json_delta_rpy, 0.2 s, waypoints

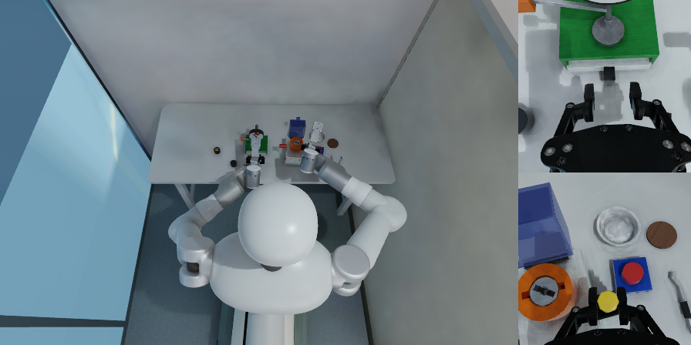R 608 -169 130, 73 -16 -67, -22 -98 -1, 19. L 571 91 64, 77 2 -64, 3 -100 0, 33. Camera -165 26 1303, 46 3 -89, 7 -100 0

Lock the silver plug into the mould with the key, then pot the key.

{"right": {"position": {"x": -0.4, "y": 0.4, "z": -8.5}, "rotation": {"roll": -0.1, "pitch": 0.1, "yaw": -0.1}, "grip": 0.08}, "left": {"position": {"x": -0.1, "y": 0.4, "z": 0.5}, "rotation": {"roll": -0.2, "pitch": -0.1, "yaw": -0.1}, "grip": 0.45}}
